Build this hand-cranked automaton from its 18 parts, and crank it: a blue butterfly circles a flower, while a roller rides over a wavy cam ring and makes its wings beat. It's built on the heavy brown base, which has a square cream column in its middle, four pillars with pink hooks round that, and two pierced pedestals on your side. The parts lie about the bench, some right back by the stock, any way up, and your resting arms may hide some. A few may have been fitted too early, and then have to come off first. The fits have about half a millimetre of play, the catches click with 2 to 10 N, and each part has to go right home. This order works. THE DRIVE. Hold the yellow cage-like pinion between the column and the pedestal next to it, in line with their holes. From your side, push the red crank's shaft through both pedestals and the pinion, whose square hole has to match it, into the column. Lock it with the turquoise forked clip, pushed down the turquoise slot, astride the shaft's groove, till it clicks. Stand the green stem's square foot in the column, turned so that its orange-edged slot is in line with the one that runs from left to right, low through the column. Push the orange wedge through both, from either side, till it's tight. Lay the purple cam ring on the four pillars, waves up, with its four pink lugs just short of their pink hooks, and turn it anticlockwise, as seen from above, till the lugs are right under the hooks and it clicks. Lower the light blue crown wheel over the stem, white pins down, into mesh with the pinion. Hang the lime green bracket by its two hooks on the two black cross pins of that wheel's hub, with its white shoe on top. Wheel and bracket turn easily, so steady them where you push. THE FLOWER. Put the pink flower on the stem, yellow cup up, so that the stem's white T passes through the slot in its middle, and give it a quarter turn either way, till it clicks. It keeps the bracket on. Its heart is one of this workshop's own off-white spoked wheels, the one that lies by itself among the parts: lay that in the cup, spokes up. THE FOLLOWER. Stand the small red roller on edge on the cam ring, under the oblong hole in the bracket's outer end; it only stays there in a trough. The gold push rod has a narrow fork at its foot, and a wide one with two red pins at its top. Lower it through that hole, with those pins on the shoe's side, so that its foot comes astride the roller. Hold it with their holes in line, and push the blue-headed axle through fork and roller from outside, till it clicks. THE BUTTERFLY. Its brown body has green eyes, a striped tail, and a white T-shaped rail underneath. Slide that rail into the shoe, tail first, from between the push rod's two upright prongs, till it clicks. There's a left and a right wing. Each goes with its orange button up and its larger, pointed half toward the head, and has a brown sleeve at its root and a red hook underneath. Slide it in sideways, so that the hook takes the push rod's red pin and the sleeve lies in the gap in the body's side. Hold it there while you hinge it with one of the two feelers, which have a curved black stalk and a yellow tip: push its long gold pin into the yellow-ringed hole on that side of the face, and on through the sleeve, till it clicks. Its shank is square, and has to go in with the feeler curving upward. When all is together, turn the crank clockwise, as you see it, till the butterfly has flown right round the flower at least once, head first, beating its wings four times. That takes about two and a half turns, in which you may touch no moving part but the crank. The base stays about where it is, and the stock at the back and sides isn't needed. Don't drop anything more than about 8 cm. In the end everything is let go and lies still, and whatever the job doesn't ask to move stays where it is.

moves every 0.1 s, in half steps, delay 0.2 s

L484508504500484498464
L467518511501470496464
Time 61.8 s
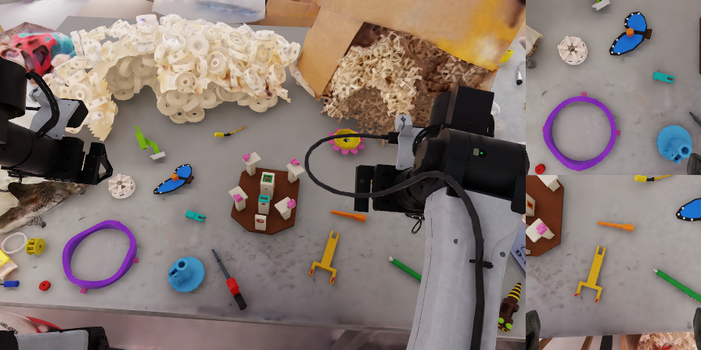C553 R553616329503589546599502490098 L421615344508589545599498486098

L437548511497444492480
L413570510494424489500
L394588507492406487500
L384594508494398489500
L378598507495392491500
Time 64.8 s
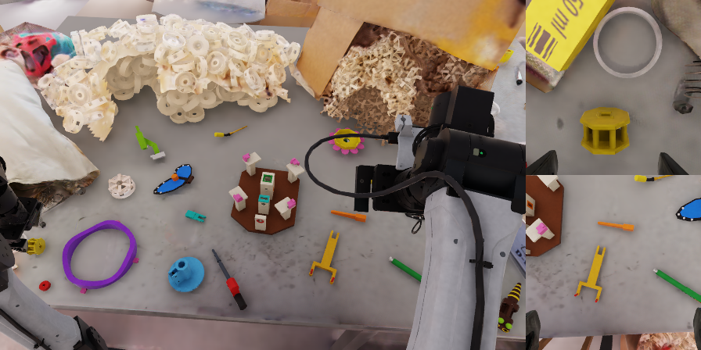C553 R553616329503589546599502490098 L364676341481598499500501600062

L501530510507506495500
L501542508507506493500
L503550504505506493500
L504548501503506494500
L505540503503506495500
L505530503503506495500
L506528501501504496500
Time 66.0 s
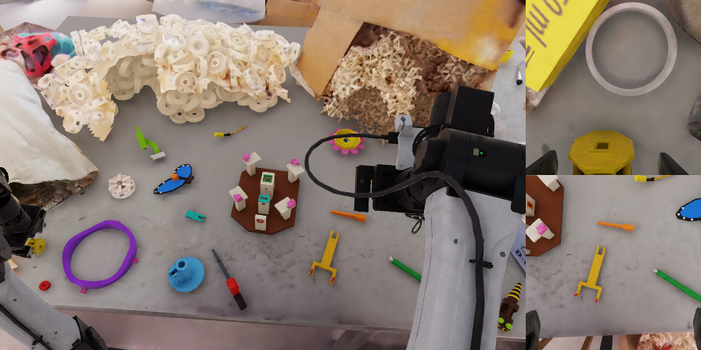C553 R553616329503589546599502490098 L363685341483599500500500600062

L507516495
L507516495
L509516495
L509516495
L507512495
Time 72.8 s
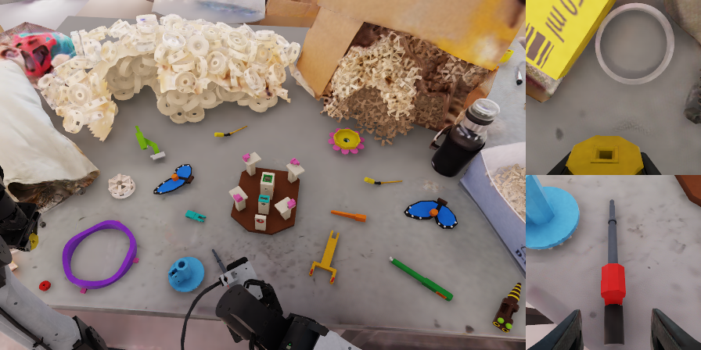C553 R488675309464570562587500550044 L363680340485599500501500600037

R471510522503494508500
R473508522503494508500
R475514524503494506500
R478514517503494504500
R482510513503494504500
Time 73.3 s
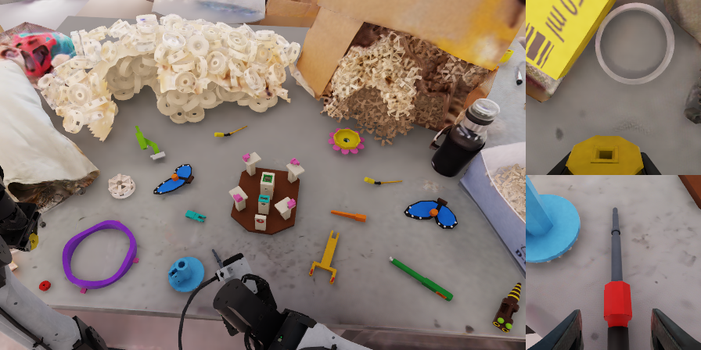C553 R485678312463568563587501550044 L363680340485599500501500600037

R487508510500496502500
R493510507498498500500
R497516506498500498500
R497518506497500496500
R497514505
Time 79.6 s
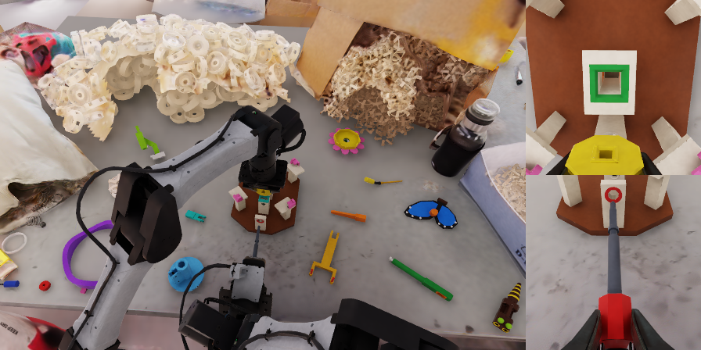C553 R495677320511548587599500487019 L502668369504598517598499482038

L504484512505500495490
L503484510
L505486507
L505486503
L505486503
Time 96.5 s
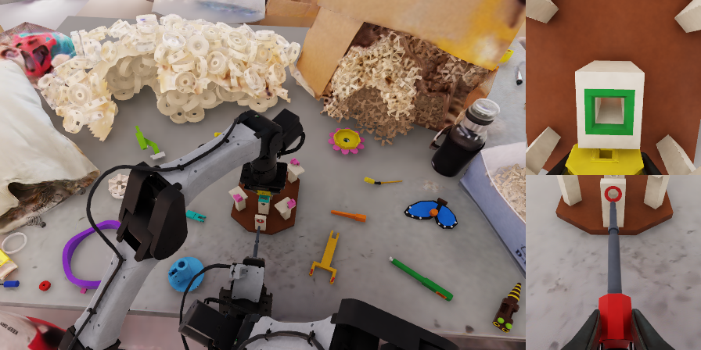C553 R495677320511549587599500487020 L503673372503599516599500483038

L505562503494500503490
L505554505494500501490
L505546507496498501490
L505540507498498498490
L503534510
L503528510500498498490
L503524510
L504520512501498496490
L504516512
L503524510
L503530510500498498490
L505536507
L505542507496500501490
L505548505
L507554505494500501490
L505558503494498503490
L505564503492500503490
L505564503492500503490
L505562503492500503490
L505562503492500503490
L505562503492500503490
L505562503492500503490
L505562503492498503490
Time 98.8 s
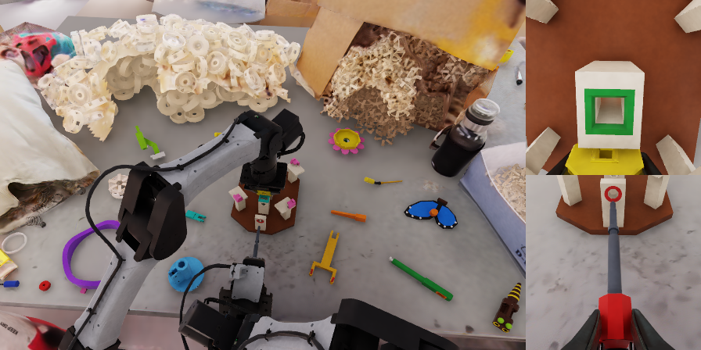C553 R495677320511549587599500487020 L503673372503599516599499483038

L505562503492500503490
L505562503492500503490
L505556505494500501490
L505548505496498501490
L505542507
L503536508498498498490
L503532510
L503526510499498496490
L503522510
L503518510
L505524509
L505532509
L505538507498498498490
L507544505496500501490
L507550505
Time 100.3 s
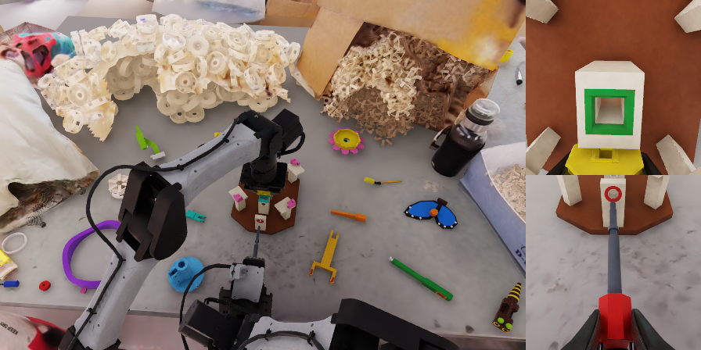C553 R495677320511549587599500487020 L503673372503599516599500483038

L507554505494500501490
L506560503494500503490
L505564503492500503490
L505564503492500503490
L506564503492500503490
L505562503492500503490
L505564503492500503490
L505562503494500503490
L506564503492500503490
L505564503492500503490
L505562503494500503490
L499536496492498503490
L492508489493498505490
L491500493493498505490
L492492497494498503490
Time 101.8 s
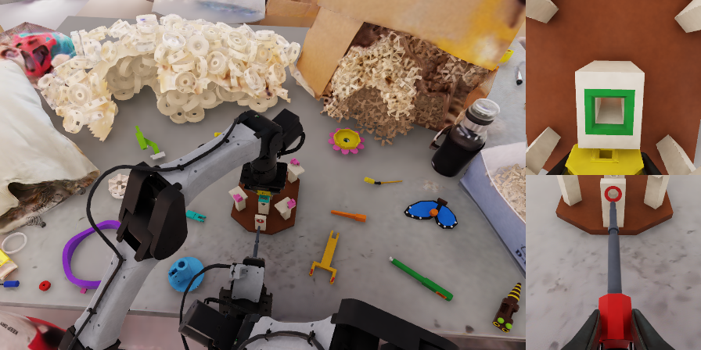C553 R495677320511549587599500487020 L503673372503599516599500483038

L499494504
L504496512500498498490
L504498512
L501498508
L501494508
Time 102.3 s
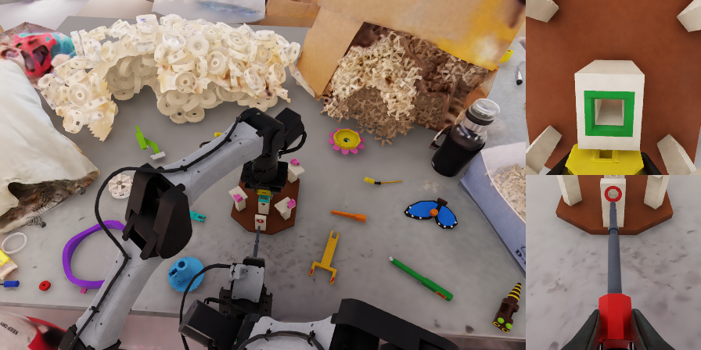C553 R495677320511549587599500487020 L503673372501599514599501483038

L501494508
L503494508
L503496506
L503496506
L503496506
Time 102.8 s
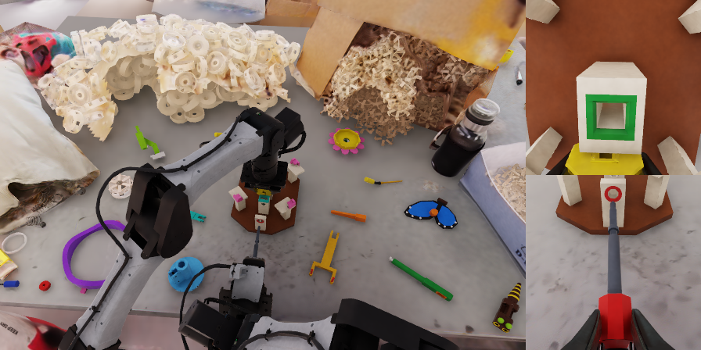C553 R495677320511549587599500487020 L503673372501599514599501484038

L503496506
L503498506
L503498506
L503498506
L503498504
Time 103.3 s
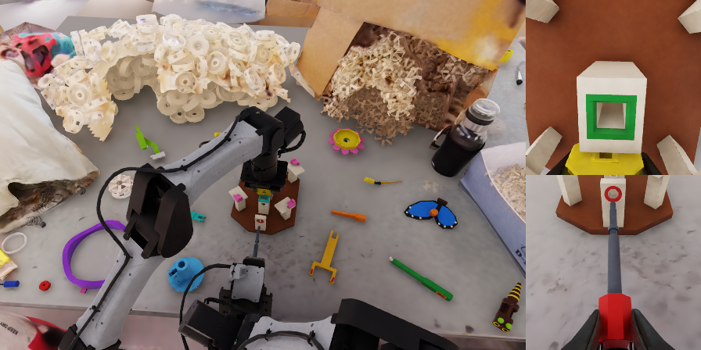C553 R495677320511549587599500487020 L503673372502599513599500484038

L503498504
L503498504
L503498504
L503498504
L503498504
L503498504
L503498504
L503498504
L503498504
L503498504
L503498504
L503498504
L510502497503502494490
L517506490505502489490
L514510488505502491490
L510500486503502494490
L506492487499502496490
L502492488498502500490
L501492492
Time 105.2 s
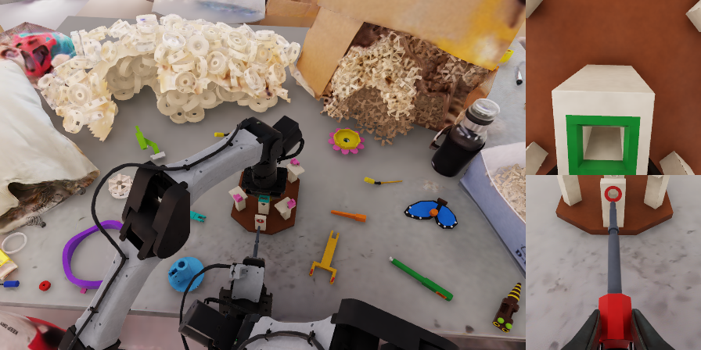C553 R495677320511549587599500487020 L503679372504599514599498485038

L497496496500502502490
L497494496
L499494496
L499494496
L497494496
L499494496
L499494496
L499494496
L497494496
L497494496
L497494496
L497496496
L497496496
L497496496
L499496496
L497496496
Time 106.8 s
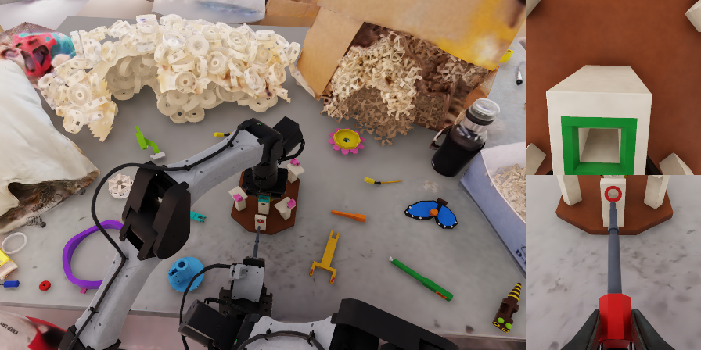C553 R495677320511549587599500487020 L503679372503599514599499484038

L497496496
L498496498
L497496496
L497496496
L499496496
L498496498
L498496498
L498496498
L499496496
L500498498
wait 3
R499498506500502502490
R497498510
R496496515500504502490
R492496517500506500490
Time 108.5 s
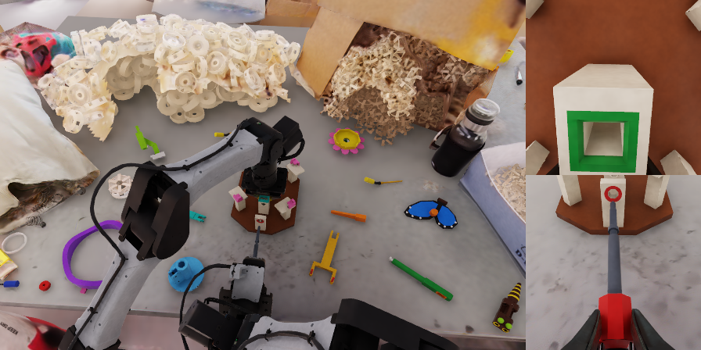C553 R495677320512549587599500487020 L503678372503599515599499484038

R488496518
R489498520500506500490 L502504498
R494500517 L502504498
R496502515500506498490
R495500511
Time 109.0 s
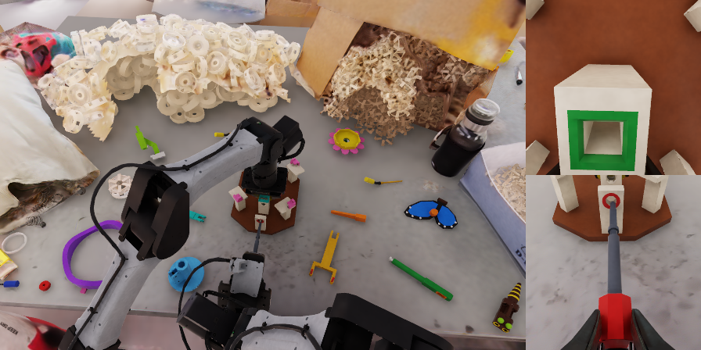C553 R495677322514548586599500484020 L503678372503599515599499484038

R493498509
R497498506
R497498506
R497500505
R497500505
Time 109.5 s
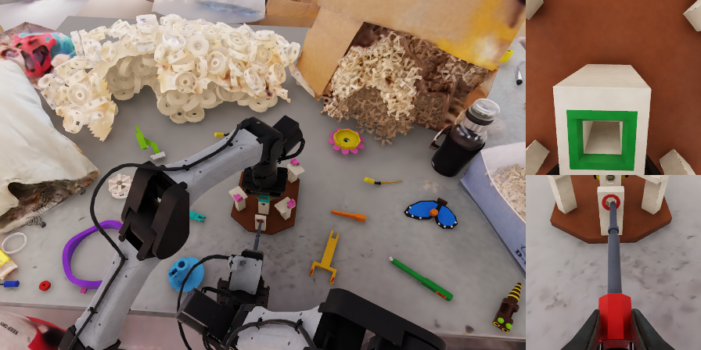C553 R495677323516549586598500482020 L503678372503599515599499484038

R499500504
hold
hold
hold
hold
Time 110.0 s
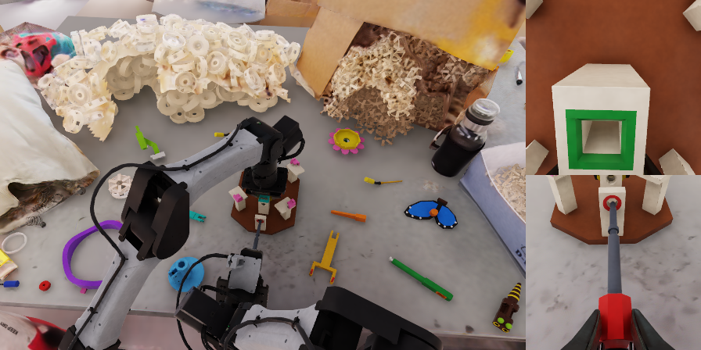C553 R494677324517549586598499481020 L503678372504599514599499484038

R500486516506502503490
R500474530513504504490
R497478539511500505490
R496484541507496505490
R498486545506496503490
R500484544509498505490
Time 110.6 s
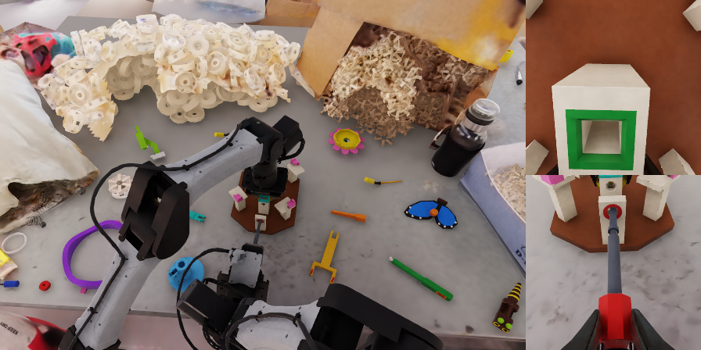C553 R495677327517548586598501481020 L503678372504599514599499484038

R498484545509496505490
R500484542509496505490
R498482545509496505490
R498480545511496505490
R498480545511496505490
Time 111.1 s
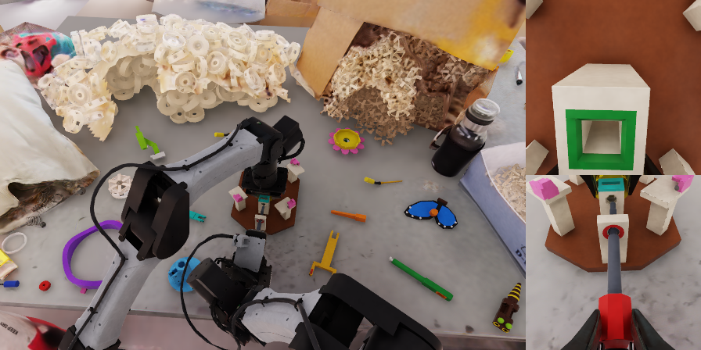C553 R496677334516549586598501481020 L503678372504599514599499484038

R496480547511498505490
R498478547511498505490
R499478549511498505490
R500478542511498507490
R500476546511500509490
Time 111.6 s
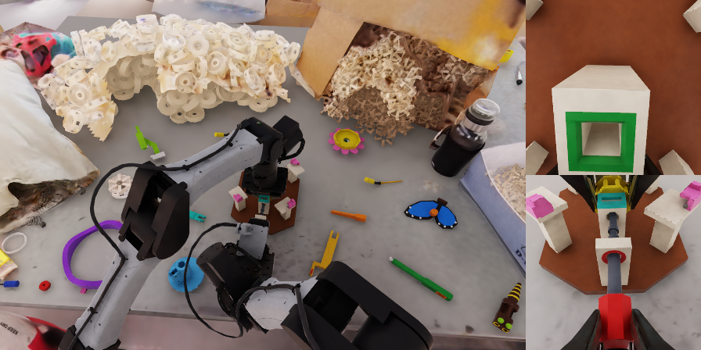C553 R497677341516549586598500482020 L503678372504599515599499484038

R501476540511502509490 L498504498
R502476526511504507490 L498504498
R500476518511504507490 L498504498
R498476518511504507490 L500504498
R499488510506500503490 L500504498
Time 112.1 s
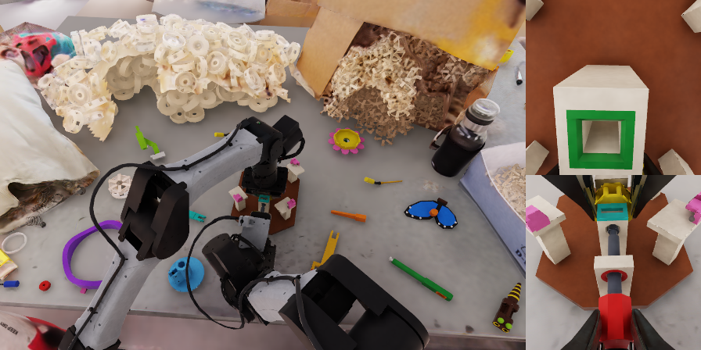C553 R498677345515549586598501482020 L503678372504599515599499484038

R498500502500498500490 L500504498
R496500501
hold
L498504498
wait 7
R496494503504498501490 L500502498498500502525
R497490505506500501490 L500502498498500502525
R503464522517508508490 L498502500500500502518
R509438539528514512490
R508444541526512513490 L503496504
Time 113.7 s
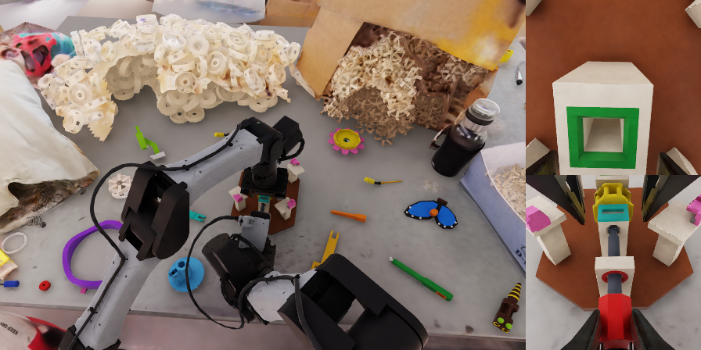C553 R498677345515548586598500483020 L503679372503599514599499484061

R504448542522510513490 L503496504
R504448542522510511490 L501496506
R503450540522508511490 L501496506
R503450538522508511490 L501496506
R505450538522510513490 L503496504
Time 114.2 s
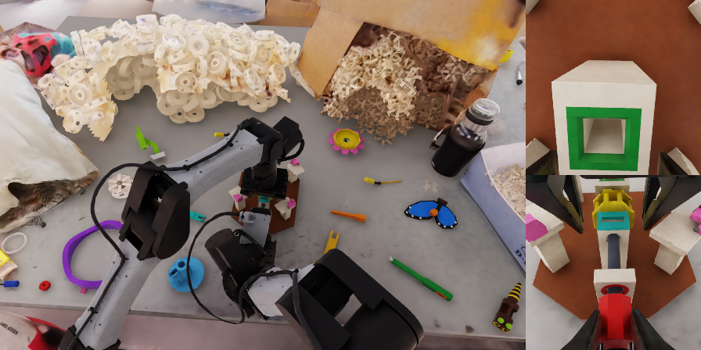C553 R499677348515548586598500483020 L503679371503599513599499484062

R505450534522510513490 L503496504
R504448532524512513490 L501496504
R504450530522512513490 L501496506
R504452530522510511490 L503496504
R503468520513508508490 L503496504
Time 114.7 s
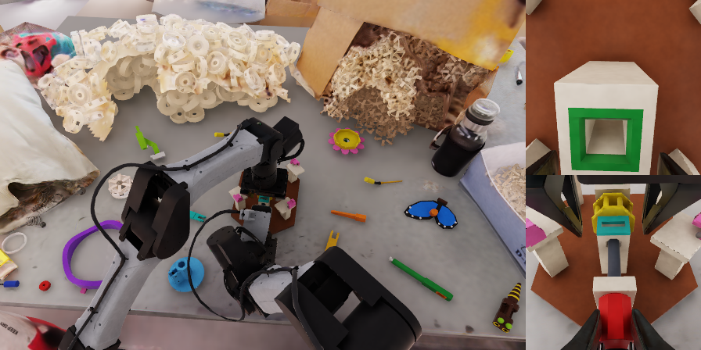C553 R499677349515548586599500483020 L503679372502599514599500484062

R499484510507504505490 L503498504
R499492506505502503490 L503498504
R498500500500500502490 L502498502
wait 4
R498500500500500502525
R498500502502500502525
R500498502502500502518
R500498500
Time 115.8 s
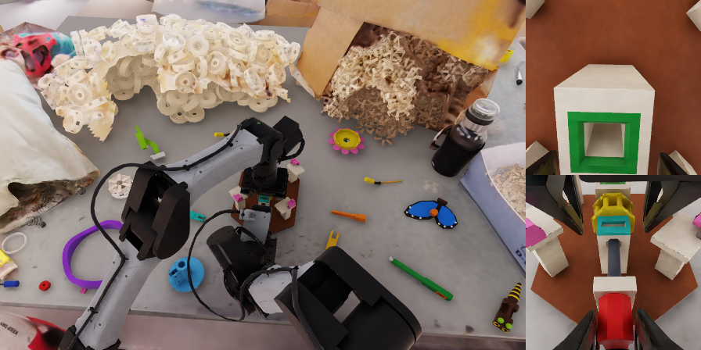C553 R499677349515548586599500483034 L503679372503599515599500484062

hold
hold
R507498489498504498500 L495494493496500503500
R511498478498506498500 L492492487495500505500
R511490460497508496500 L489474481495498505500
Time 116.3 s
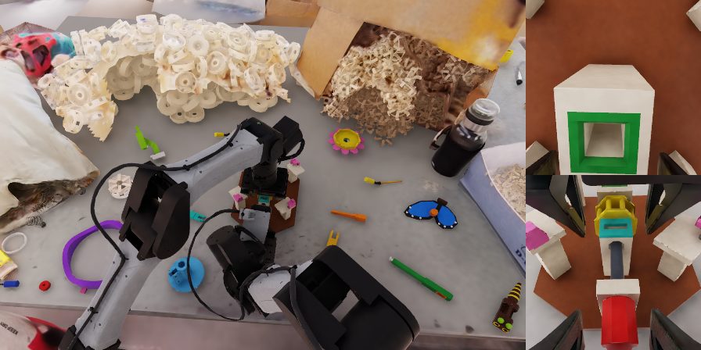C553 R498677349514547587599501483043 L503679372503599515599500484062

R511480446497508496500 L487464476493498505500
R498472442498502498500 L476444469490492501500
R494474442498498500500 L469426464490486497500
R500488458 L444412447485474492500
R508502471495500497500 L428392431484466486500
